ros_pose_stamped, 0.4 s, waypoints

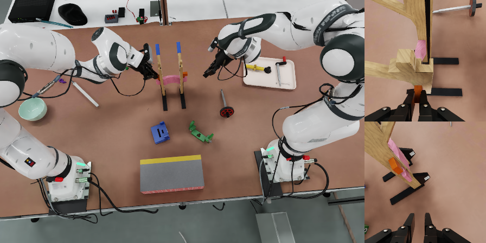R 416 -190 152, 0 53 -85, 87 -41 -26, 19. L 412 77 174, 5 -52 -85, -100 -6 -2, 12. Camera -264 -18 1050, 42 -2 -91, -8 -100 -1
right_pose: {position: {x: 0.4158, y: -0.1898, z: 0.1519}, orientation: {x: -0.828, y: -0.487, z: -0.139, w: 0.241}}
right_gripper: {position: 0.0195}
left_pose: {position: {x: 0.4119, y: 0.0774, z: 0.1742}, orientation: {x: 0.700, y: -0.661, z: 0.202, w: 0.180}}
left_gripper: {position: 0.0119}

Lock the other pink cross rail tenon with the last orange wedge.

right_pose: {position: {x: 0.3822, y: -0.2016, z: 0.1490}, orientation: {x: -0.876, y: -0.438, z: -0.057, w: 0.191}}
right_gripper: {position: 0.0478}
left_pose: {position: {x: 0.4110, y: 0.0775, z: 0.1742}, orientation: {x: 0.700, y: -0.661, z: 0.202, w: 0.180}}
left_gripper: {position: 0.0269}
